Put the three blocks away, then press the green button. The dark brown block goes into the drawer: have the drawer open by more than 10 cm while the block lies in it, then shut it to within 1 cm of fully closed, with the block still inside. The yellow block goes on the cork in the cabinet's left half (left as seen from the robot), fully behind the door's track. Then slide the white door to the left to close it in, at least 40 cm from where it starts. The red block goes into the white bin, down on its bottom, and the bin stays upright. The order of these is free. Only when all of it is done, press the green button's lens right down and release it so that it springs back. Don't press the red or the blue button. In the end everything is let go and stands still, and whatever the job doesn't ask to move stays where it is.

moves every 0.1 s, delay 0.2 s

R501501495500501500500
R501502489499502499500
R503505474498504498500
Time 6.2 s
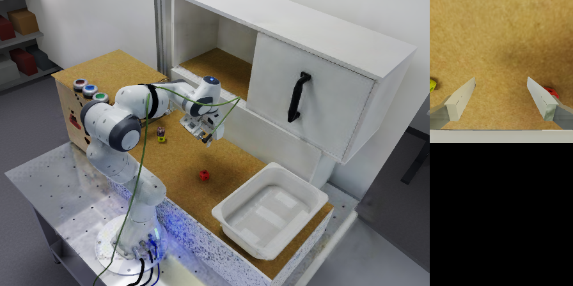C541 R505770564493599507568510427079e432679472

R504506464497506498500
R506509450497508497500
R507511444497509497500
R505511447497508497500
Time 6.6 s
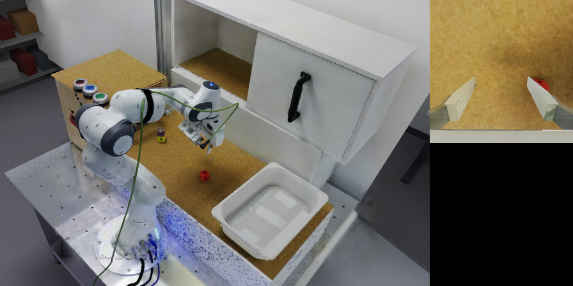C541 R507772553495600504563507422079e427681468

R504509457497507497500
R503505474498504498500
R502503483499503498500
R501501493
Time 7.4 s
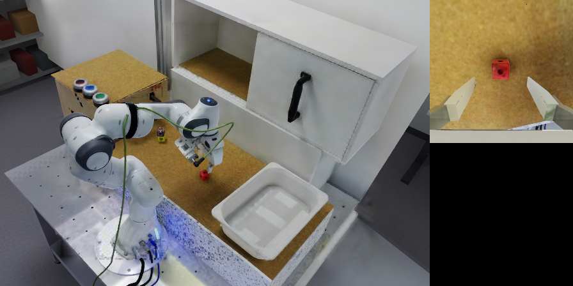C541 R509777530500600500552500415079e414687462

R500515500
R500529500
R501536500
R502530500
R502519500
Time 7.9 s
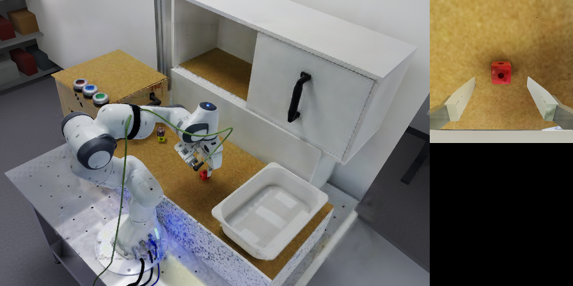C541 R509786530500600500552500415079e416686463

R501506500500500500460
R501503499500500500460
R501501500500500500460
R501501500500500500460
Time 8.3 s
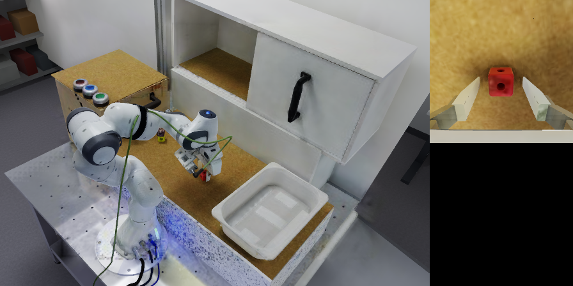C541 R509791530500600500552500415046e419684465

R501501500500500500466
R501501500500500500467
R501501500500500500467
R501494500500500500467
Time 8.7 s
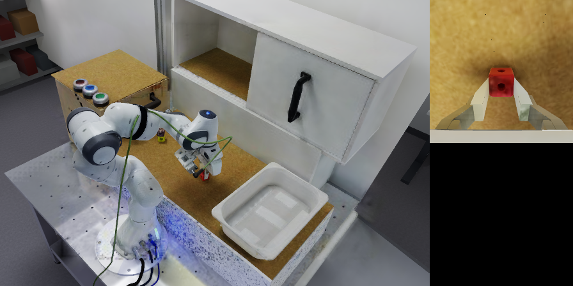C541 R509791530500600500552500415033e419684465

R500487500
R503469496500503500490
R504455493500505500490
R515450482500507500490
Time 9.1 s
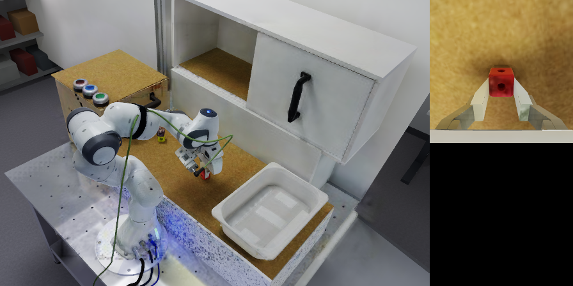C541 R510787530500600500551500414033e417685465

R524455475500507501490
R538465463500508501490
R544470458500507501490
R548477454499507501490
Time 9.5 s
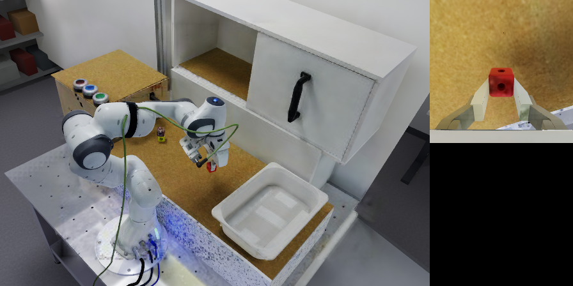C541 R518770522501600500543500409033e415686464

R548480454500508501490
R549485454500508501490
R549489453500507500490
R550492453499507500490
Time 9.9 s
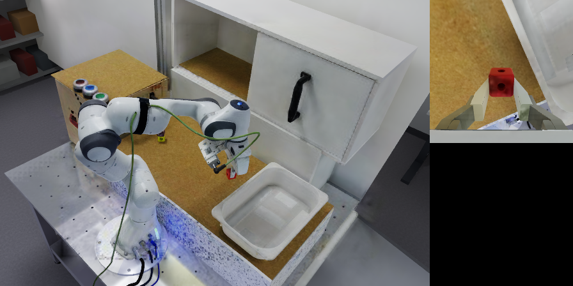C541 R538761503500600500531500405033e424681470

R551493454500507500490
R547503458500507501490
R543512462501506501490
R531530474501504500490
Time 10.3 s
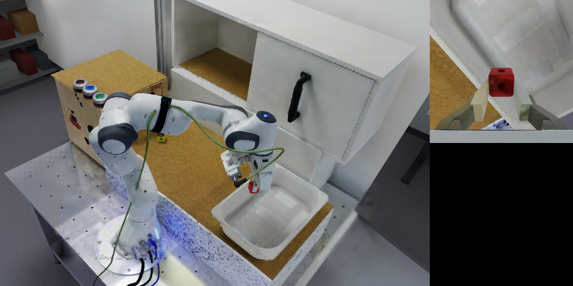C541 R559759483500600499521499402033e440677475

R522540482501503500490
R509550493
R504551499
R500540502
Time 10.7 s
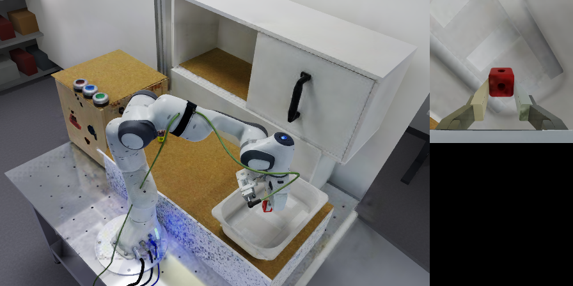C541 R570773472499600499515500401033e455677480

R500528502
R501514502
R500510502
R500504502
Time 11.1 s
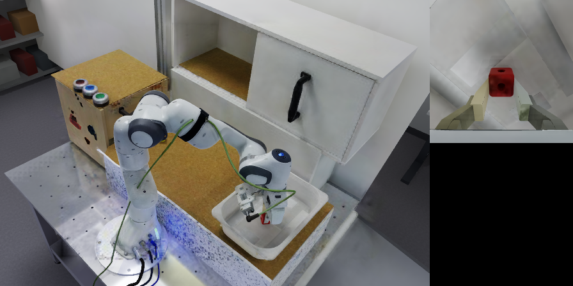C541 R571789472499600499514500401033e462678482

hold
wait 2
R500499501500500499527
R499499501500500500527
R499493501500500500523
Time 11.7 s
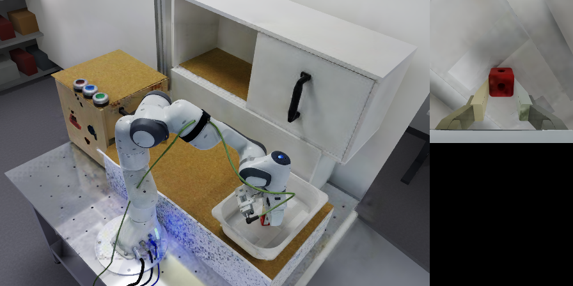C541 R571791472499600500514500401035e463678483

R500485500500500500505
R500466500
R499453499
R493441505500498501500
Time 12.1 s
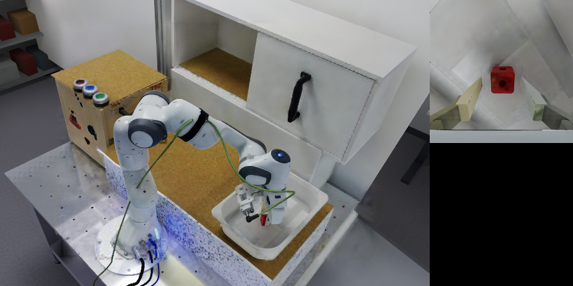C541 R571785472500600500515500401059e459677481

R488440511500496501500
R476454524501491501500
R466467532502487500500
R455487542502483500520
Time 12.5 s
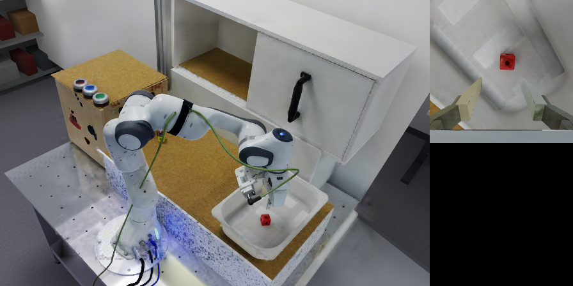C541 R568764476500600501520501402059e450677478

R450496546503481499520
R447502550503481500511
R449502548503481499500
R449500549503481499500
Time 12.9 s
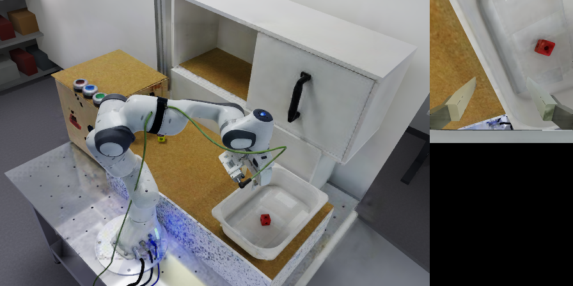C541 R549759494499600505544506411078e433679472

R449500550504481499500
R449501550504481499500
R450501549504481498500
R449501549504481498500
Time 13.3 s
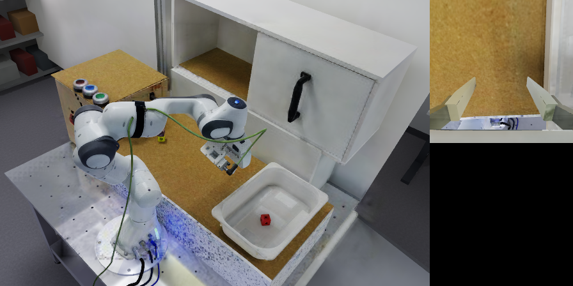C541 R525759518497599511571510430078e419686462

R448501550504481498500
R449501550504481497500
R450501551504481497500
R450501550505481497500
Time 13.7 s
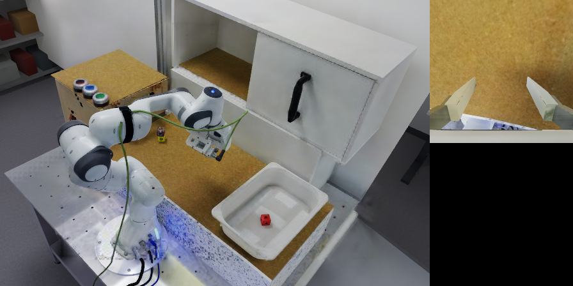C541 R507760536496599515587510451078e415691453

R450501550505481497500
R450501550504481497500
R450501550504481496500
R451501552504481496500
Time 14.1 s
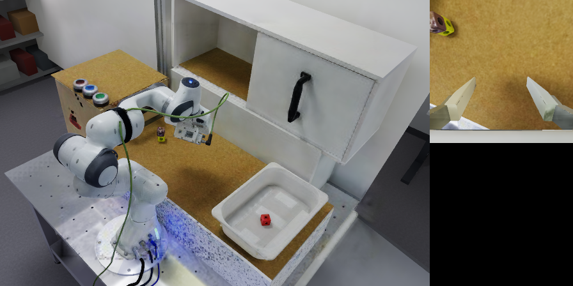C541 R485760557496598520597508479078e419693447

R451501552505481496500
R457500546504484497500
R464500539503486497500
R477500526502491498500
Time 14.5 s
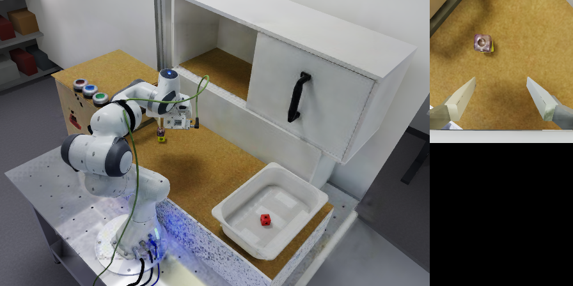C541 R464761578495597525600503508078e427689449

R484499517501495499500
R496499506
R498498503
hold
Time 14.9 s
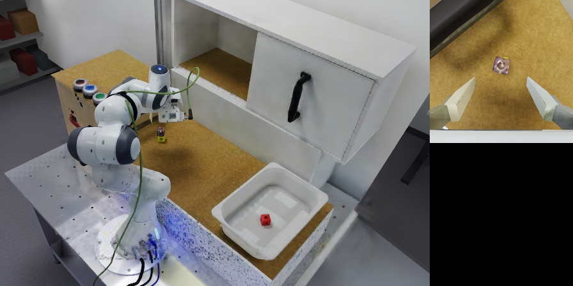C541 R455761587495596527598500520078e431685455

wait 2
R500506502
R499512504
R498528509
R497539512
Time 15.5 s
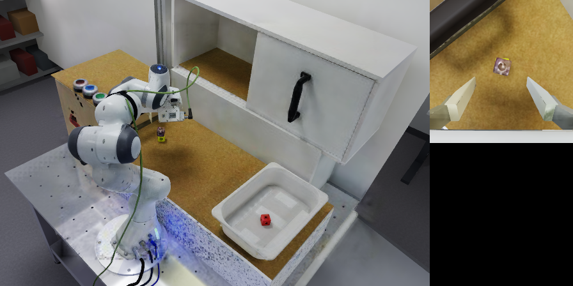C541 R455763588495596527598500520078e432684457

R498541512
R499535512
R499521508
R498515505
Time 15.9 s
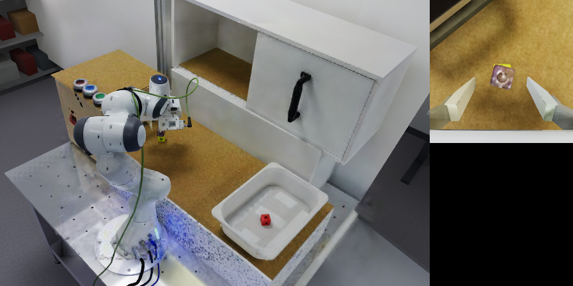C541 R454777592495596526598500519078e434681464

R499506502501499500460
R499503501501499500460
R500501500500500500460
R500501500500500500460
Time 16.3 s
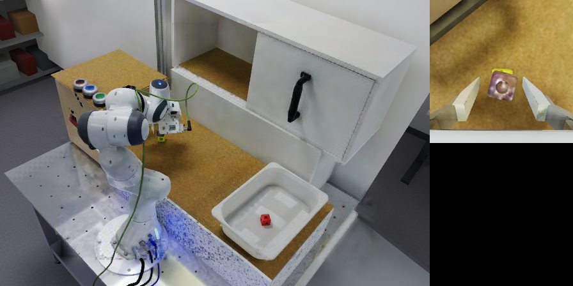C541 R454782594495596527598500520046e436679469

R500500500500500500464
R500500500500500500465
R500496500500500500465
R500492500
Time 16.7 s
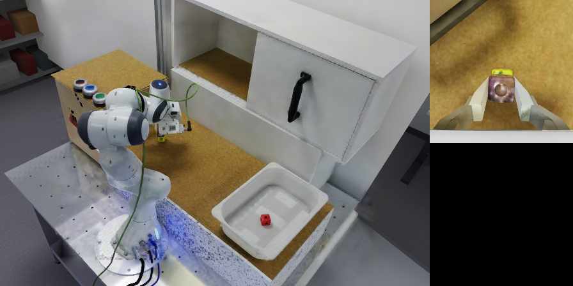C541 R454782594495596527598500520035e436679469

R504485497
R508481492
R520476483
R528472477
R542481469
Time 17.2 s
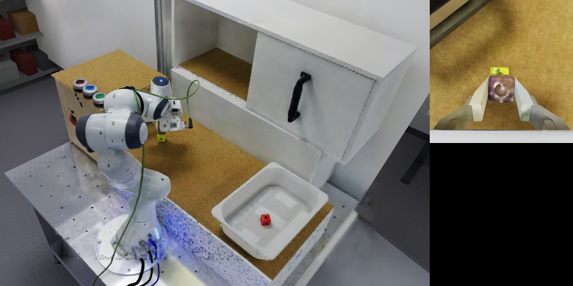C541 R456777592494596527598500520035e435680465

R548492465
R554507464
R555510464
R549514468
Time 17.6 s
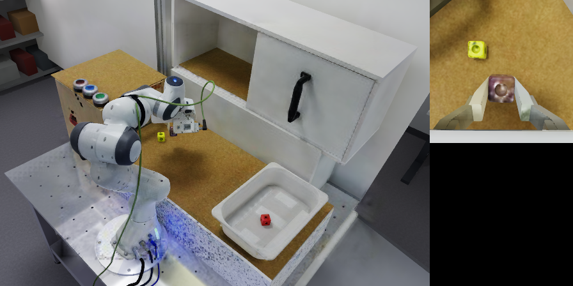C541 R476771578494596527598500520035e432684456

R543516471
R528526481
R519534489
R507533497
